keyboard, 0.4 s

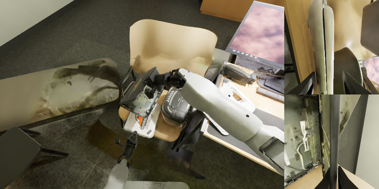R 10 594 466, -69 61 38, -54 -79 30, 10. L -54 919 287, 33 -1 94, 8 -100 -3, 40. Base. Camera 687, -1 84 54, 100 1 0

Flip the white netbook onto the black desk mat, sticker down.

R> x10 L> a2 f6 w6 k1
